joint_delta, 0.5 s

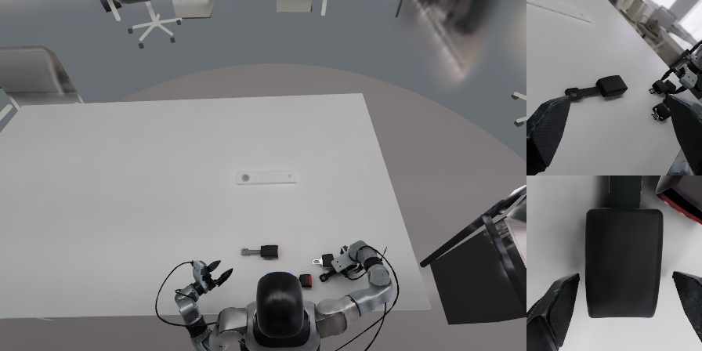R joints -53 -73 78 23 -6 -22 51, 244 -296 19, 1 2 -100, 90 44 1, 76. L joints 11 25 49 -32 -31 65 -75, 201 198 149, 68 -71 -20, -54 -66 52, 77. Camera -91 28 1240, 53 2 -85, -1 -100 -3

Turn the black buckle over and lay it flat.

R501500500501499500501452 L500500500500500500500499
